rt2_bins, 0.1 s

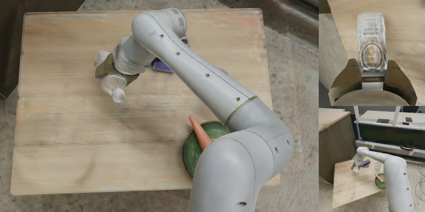R 592 188 154, -27 47 -84, 9 -85 -51, 66. Camera 229 -39 1231, 28 7 -96, 24 -97 0

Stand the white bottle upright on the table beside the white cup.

0 129 123 130 127 139 118 213
